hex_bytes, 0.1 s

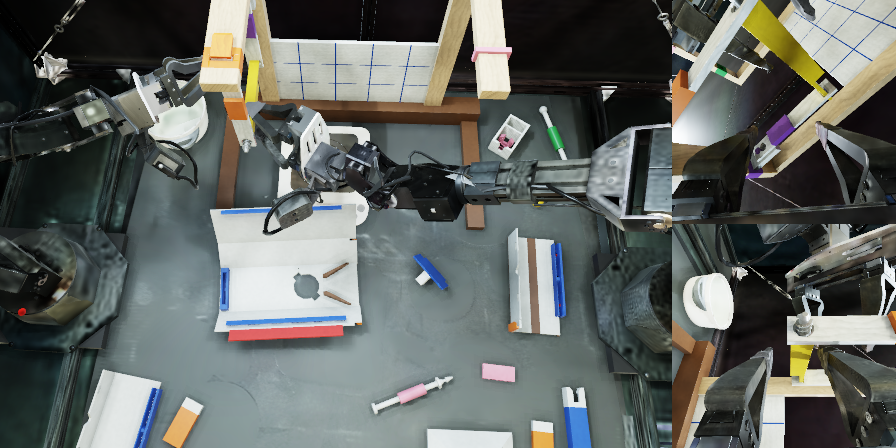R -116 631 398, -88 4 47, -5 -100 0, 44. L -154 570 446, 89 3 45, -34 70 63, 59. Camera 836, 0 93 36, 100 0 0

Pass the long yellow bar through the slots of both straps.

8128007F57FD85E80B44D800800800800800800000
